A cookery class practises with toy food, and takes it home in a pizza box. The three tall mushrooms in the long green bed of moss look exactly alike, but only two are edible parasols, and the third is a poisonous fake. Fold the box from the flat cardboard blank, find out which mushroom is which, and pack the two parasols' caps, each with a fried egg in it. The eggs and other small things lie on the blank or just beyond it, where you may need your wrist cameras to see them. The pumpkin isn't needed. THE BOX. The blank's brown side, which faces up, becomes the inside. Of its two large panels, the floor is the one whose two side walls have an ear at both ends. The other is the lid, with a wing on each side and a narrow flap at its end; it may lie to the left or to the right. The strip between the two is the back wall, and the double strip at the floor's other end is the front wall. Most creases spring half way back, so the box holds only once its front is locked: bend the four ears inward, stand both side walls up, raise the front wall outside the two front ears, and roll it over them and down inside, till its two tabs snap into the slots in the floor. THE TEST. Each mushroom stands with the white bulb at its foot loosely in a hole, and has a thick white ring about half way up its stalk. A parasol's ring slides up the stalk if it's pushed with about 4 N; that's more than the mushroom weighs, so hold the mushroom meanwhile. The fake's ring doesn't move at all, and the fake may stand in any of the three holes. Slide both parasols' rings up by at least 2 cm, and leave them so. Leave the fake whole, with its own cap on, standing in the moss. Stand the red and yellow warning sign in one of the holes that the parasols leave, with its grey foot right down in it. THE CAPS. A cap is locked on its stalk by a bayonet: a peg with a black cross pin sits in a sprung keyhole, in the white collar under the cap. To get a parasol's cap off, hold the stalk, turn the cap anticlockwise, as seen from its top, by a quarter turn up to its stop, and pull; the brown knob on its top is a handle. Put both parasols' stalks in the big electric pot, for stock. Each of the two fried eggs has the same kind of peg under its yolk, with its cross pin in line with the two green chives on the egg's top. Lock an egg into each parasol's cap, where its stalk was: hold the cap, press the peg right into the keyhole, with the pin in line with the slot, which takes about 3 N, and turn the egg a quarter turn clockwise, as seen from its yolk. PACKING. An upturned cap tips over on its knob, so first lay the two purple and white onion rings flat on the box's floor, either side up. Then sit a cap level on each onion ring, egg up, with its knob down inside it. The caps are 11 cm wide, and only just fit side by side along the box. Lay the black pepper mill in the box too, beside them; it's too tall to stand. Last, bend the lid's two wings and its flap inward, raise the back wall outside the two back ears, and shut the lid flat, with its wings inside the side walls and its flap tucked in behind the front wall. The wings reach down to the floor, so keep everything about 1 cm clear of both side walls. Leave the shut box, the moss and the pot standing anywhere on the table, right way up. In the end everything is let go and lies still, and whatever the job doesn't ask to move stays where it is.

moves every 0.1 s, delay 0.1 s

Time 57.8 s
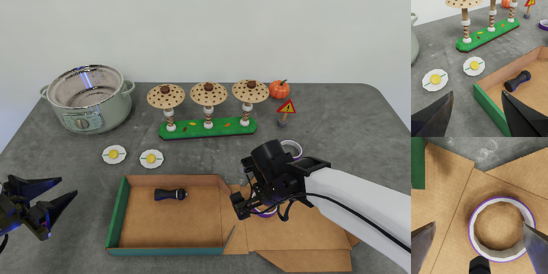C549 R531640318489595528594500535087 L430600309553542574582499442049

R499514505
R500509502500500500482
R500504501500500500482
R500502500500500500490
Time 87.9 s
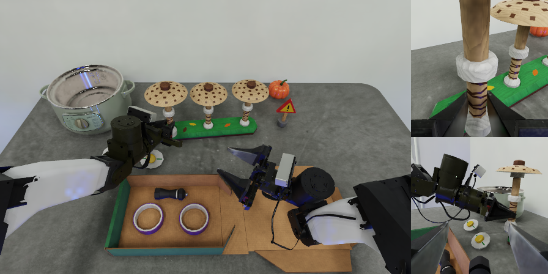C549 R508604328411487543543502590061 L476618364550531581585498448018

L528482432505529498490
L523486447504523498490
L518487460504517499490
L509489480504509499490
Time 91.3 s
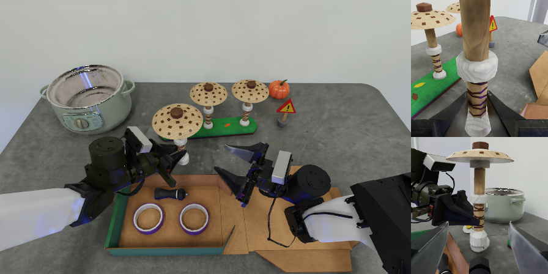C549 R504603330410486542542502591061 L485613342575527561564499423018

R450498526499501499494
R462499521499501499493
R475501514499501499495
R484501510499501499492
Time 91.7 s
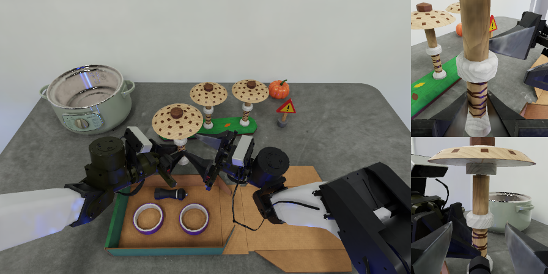C549 R486601339411486542542502591051 L485613342575527561564499423018

R485501508499501499494
R491501504499500499476
R496502501499500499479
R499502500500500500488
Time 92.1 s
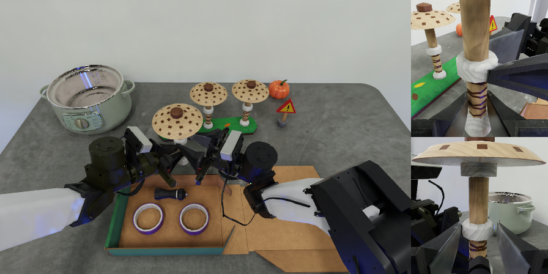C549 R483601340411486543543503590032 L485613342575527561564499423018

R499502501500500500493
R499502501500500500493
R499501501500500499493
hold
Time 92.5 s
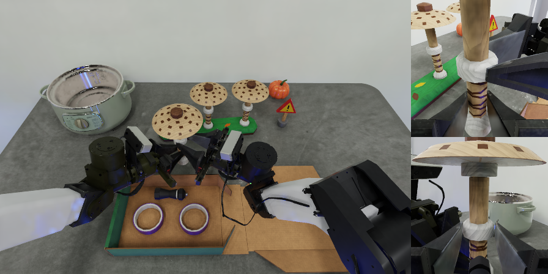C549 R482601341411486542543503590032 L485613342574527561564499423018

hold
hold
hold
hold
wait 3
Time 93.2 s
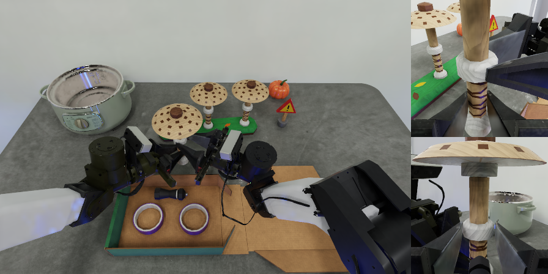C549 R482601341410487542543502590032 L485613342574527561564499423018

R500492500
R501483500
R501476499
R501470499 L500502499
R500466499501500503490 L499506499
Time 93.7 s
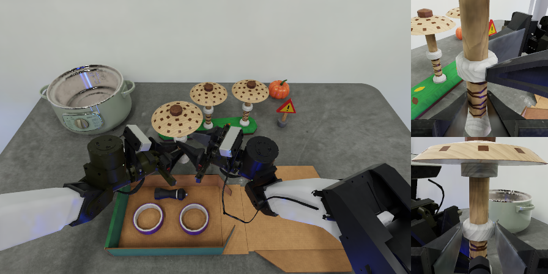C549 R483598341410491543543502590032 L485610342575524561563499422018

R500462499502500504490 L498509499498499502490
R500460498502500504490 L498511499497499503490
R500459498502500504490 L498512499497499503490
R500461499502500505490 L497513499497499503490
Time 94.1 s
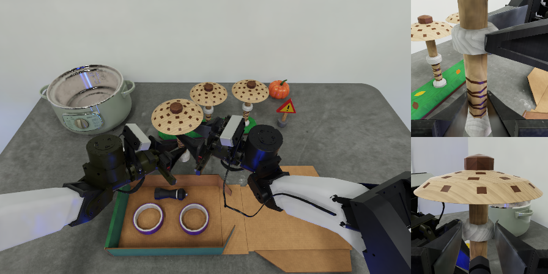C549 R483591341410492543543503590032 L486609342576523561563500422018

R500464499502500505490 L497513499497499503490
R500471499502500505490 L497513499497499503490
R500475498503500505490 L497514499496499503490
R500485498504500505514 L497516499496499503490
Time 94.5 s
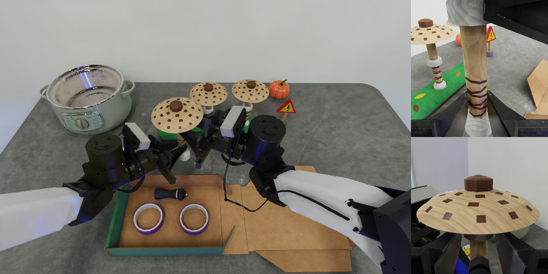C549 R483586341410493544543504590032 L486608342576522561563500422018

R499493498504500505500 L497515499496499503490
R499501498505499505508 L497513499496499502490
R499511499503499504500 L497504501
R499513498502499503507 L497500502
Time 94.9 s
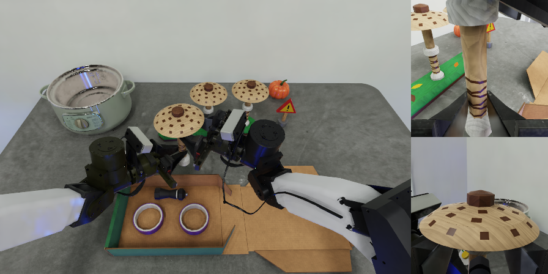C549 R483589341411489544544502590044 L486613341575527560563498422018

R499513498501499502507 L498497503
R515507491 L498496503
R531503483 L498496503
R536497481502498502500 L498495503
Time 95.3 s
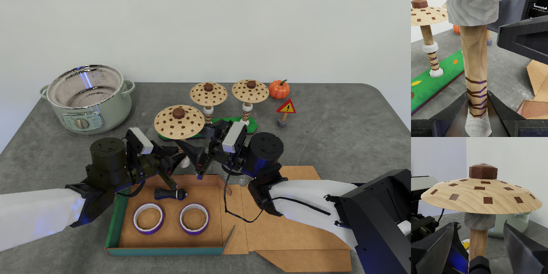C549 R488596338411490545545503589051 L486614341575528560562498422018

R533494482503498503500 L498495503
R517495487502497502500 L498496503
R505494493501497502500 L498495503
R499493496501498502500 L498495503
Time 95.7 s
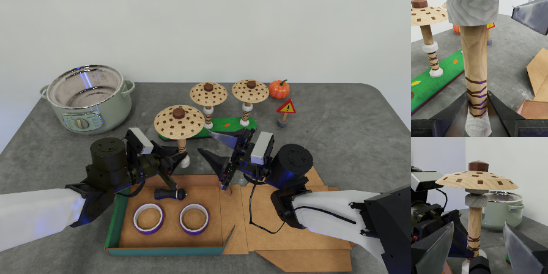C549 R497595335411488545545502589051 L486614341575528560562498422018

R500494497 L498495503
R500495497 L498495503
R499494497 L498495503
R499495497 L498495503
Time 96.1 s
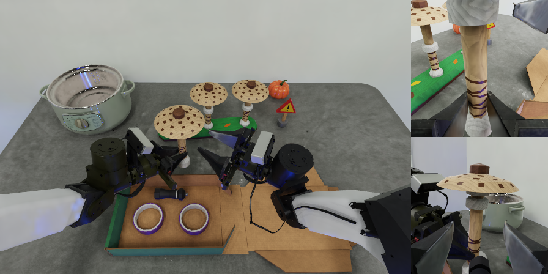C549 R497595335411488545545502589051 L486614341575528560562498422018

R499495497 L498496503
R500495497 L498496503
R500495497 L499497502
R499495497 L499498501
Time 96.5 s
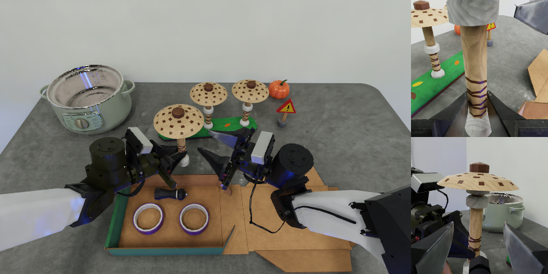C549 R497595335411488545545502589051 L485613341575527560563499422018

R499495497 L499498501
R499495497 L499498501
R499495497 L499498501
R499495497 L499498501
R500495497
R500496498
R500497498
R500498499
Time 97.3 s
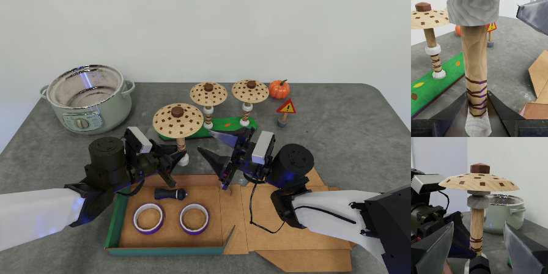C549 R497594334411487544544502590051 L485613342575527561563499423018

R500498499
R500498499
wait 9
R512502494 L499500502506500508490
R524503488498500500500 L497500503512501516490
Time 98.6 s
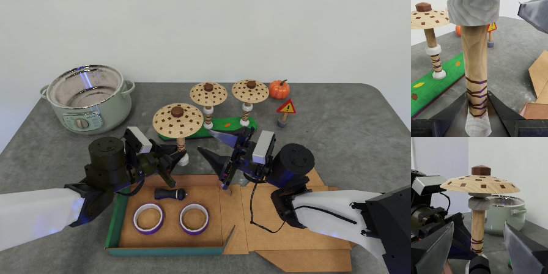C549 R498594333411487544544502590051 L485613342574527562564501423018

R523499487491502499500 L495500504517502523490
R516495488485504498500 L495502503519503526490
R509495492479506496500 L494503504520502528490
R508498496475509496500 L494503504520503529490
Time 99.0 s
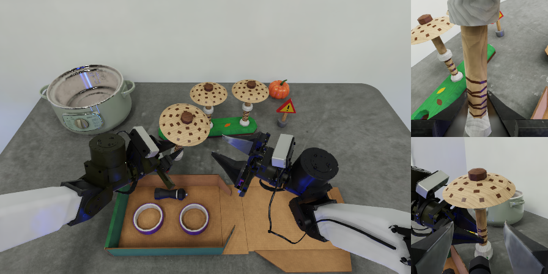C549 R505591328412495548547514587051 L482612344566533567557537426018

R506500496473509496500 L494502504521503529490
R505500495473509496500 L494501504521503528490
R505499494472509495500 L496501503517502524490
R505499493472509495500 L496502502514502520490
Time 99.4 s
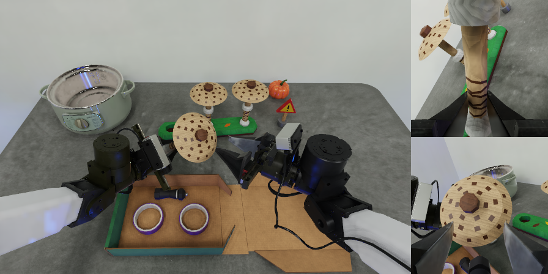C549 R507588327418513555556535575051 L480612345557535574539568437018

R506500492471509495500 L498502501508502512490
R506500491470509495500 L500502500503501505490
R507498490469510495500 L501501499
R507497488469510494500 L502501499
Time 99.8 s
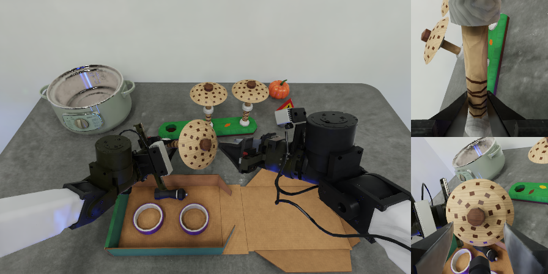C549 R509584324426539555567556549051 L479612346553536577528578444018

R507498489473509495505 L502501499
R506501490477508495505 L502501499
R504504494486505497500 L502501499
R502504497494502498500 L502501499
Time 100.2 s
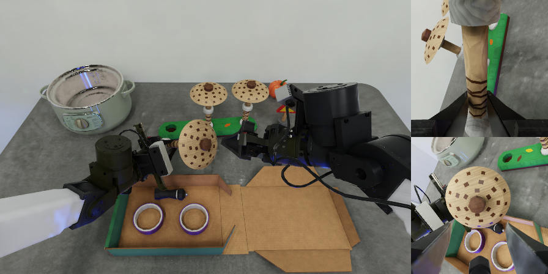C549 R511582321433556549572563527055 L479612346553536577528578444018

R500503500 L502501499
hold
hold
hold
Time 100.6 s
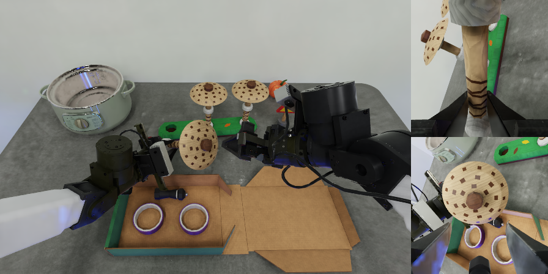C549 R511583321434558547573564524055 L480612346554536576528578444018

hold
hold
hold
R490505507
R479512514501501499500
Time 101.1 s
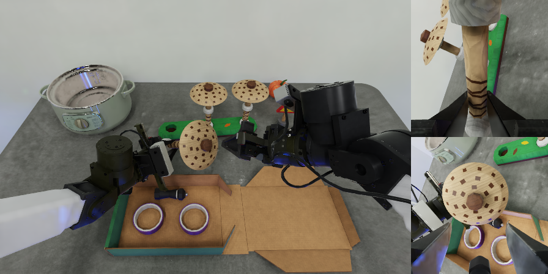C549 R510584321434559547574563524055 L480612346554536576528578444018

R475514517501502499494
R478512517501503499494
R484508514502503500492
R488507511501502501495
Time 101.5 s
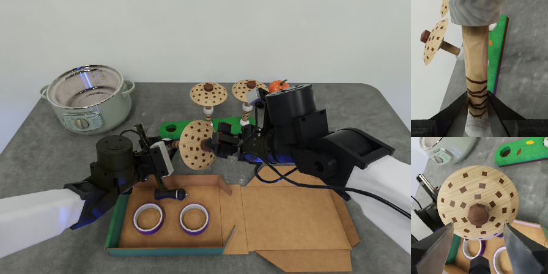C549 R501590327436560549575561523048 L480612346554536576528578444018

R491506510501501501494
R492506509
R495503505500501500460
R498500502500501500460
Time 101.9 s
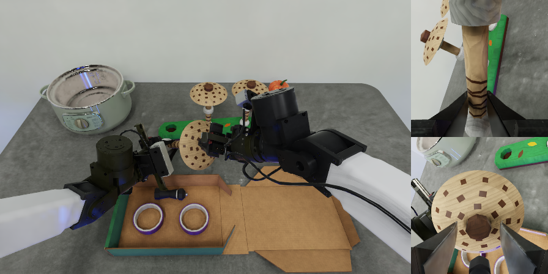C549 R498592330436560549575561523028 L480612346554536576528578444018

R499499501500500501472
R499499501500500501474
R499499501500500501474
R499499501500500501474
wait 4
R500499500509493494490
R500499500516486488490
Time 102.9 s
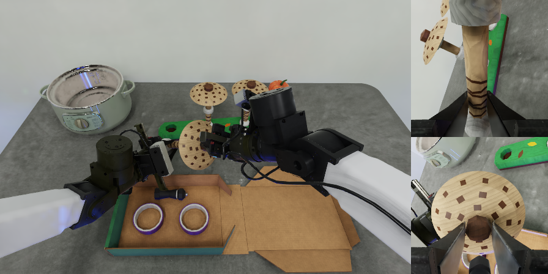C549 R498592330437559549576560526026 L479612346553536577528578444018

R500499500528476479490
R500499500535469473490
R500499500541464469490
R500499500543462467490
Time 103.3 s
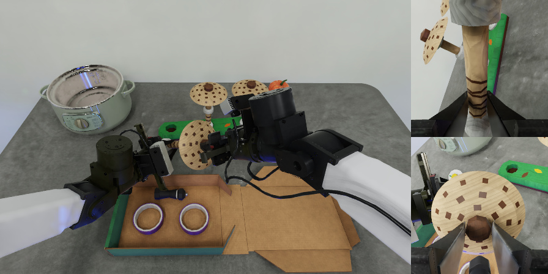C549 R498593329436559549571520568026 L479612346553536577528578444018

R500499500544461466490
R500499500545461466490
R500499500541464469490
R500499500537468472490
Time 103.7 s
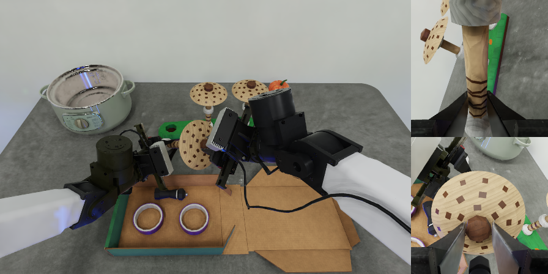C549 R498593329436559549533463587026 L479612346553536577528578444018

R500499500526477480490
R500499500518484486490
R504496497507494494490
R508494494500500500490 L501502498
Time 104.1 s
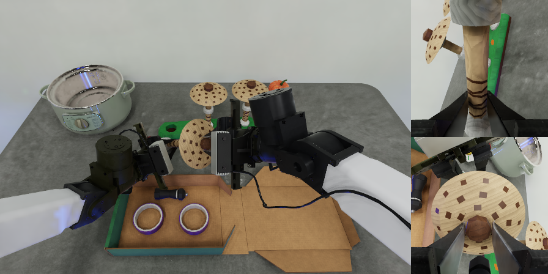C549 R499593329436558550500435576026 L479611346553535577529578445018

R512490490495504503490 L500503498
R515486489493506505490 L497503500
R519482487493507505490 L492505503499497502490
R520481486493507506490 L491506504499496502490
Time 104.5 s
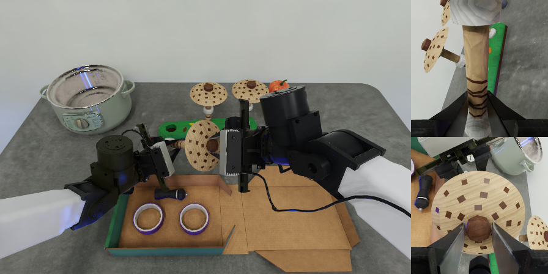C549 R504589326436558550508440580026 L482611345557535574527578443018

R518483483494505505490 L491505504499496502490
R517486482494503503490 L491504505499495501490
R510492487496501502490 L491504505499495501490
R504498492 L491504505499495501490
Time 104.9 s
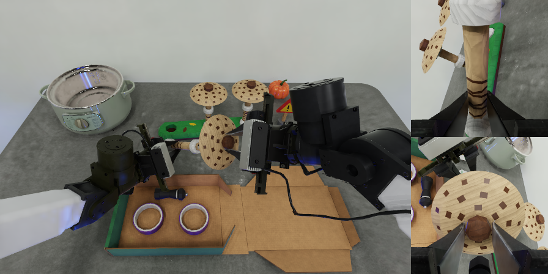C549 R510582322436558551515444581026 L482611345557535574526578443018

R500502495 L491504505499495501490
R500501496 L491503505500495501490
R500500496 L491504505500495501490
R499500497 L491503505500495501490
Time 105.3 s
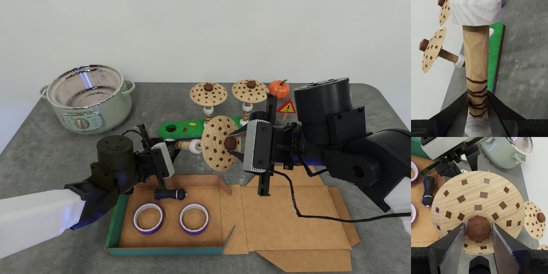C549 R510583321436558551515445582026 L482611344557535574526578443018

R500499497 L491503505500495501490
R500499498 L491503505500495501490
L491502505500495501490
L491502506500495501490
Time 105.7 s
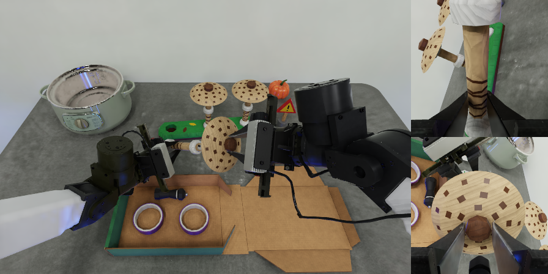C549 R510583320436558550515445583026 L482611344557535574526578443018

L491502506500495501490
L491502505500495501490
L491502505500495501490
L491502506500495501490
R490504506498500508490 L479495511498491498490
R481508511496500517490 L467487517496486494490
R473512512493498526490 L450476524493479489490
R470511510491496532490 L440470529490474485490
R473510501490493533490 L434469531489472483490
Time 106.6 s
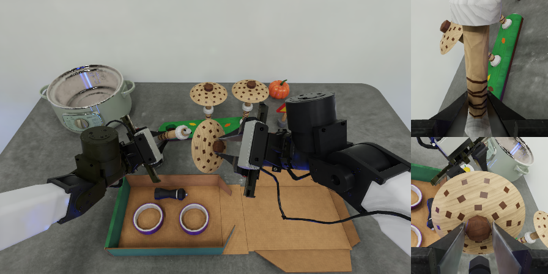C549 R503588323423546545525457587026 L471604350550534580542571443018

R478509494489491532490 L432472530488471483490
R485509482489487528490 L430478530487470482490
R490509474488485525490 L428481529487470481490
R496511464488483521490 L426489530487469481490
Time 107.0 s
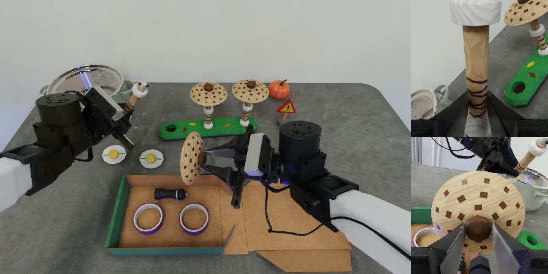C549 R495595317405517525523485596026 L446591362530536588575548455018

R500512457488481518490 L425496530486469481490
R504510461491484512490 L425505529486468480490
R505507468493487508490 L425509527486468480490
R503503484497494504490 L428512526487469481490
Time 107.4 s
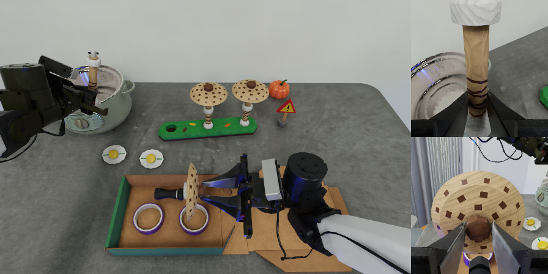C549 R496599302400501503503501600026 L422589374510545589596520479018

R501502495 L430514524487471483490
L444512517490476487490
R501502502 L456511510492481491490
R500502502 L474507504495488496490
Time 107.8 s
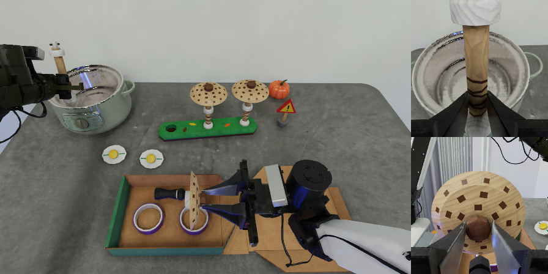C549 R496599300400500500500502600026 L404592382498555584600500503018

R500502502 L483505500497492499490
R500502502 L488504499499494501490
R500502502 L488503500499495502490
R500502502 L488502500499495502490
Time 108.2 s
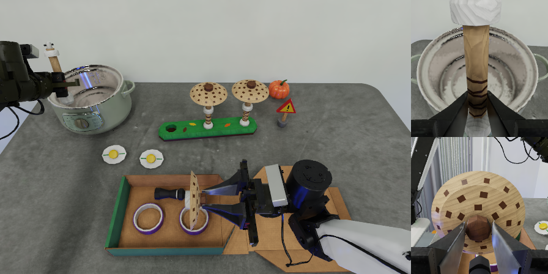C549 R496599300400500500500502600026 L402592382497556582600497506018

R500502502 L488502500499495502490
R500502501 L488503499499495503490
L488503499499495503490
L488503499500495502490
